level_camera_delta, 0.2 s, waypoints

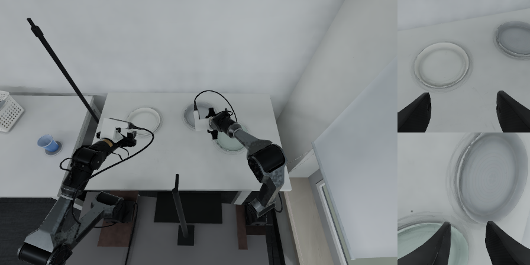R 65 843 571, -14 85 51, -13 -53 84, 31. L -276 692 429, 18 60 78, 97 0 -23, 59. Camera 964, 1 85 53, 100 -1 0

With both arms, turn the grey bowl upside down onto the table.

R492501502502493495499 L501494502502500499499
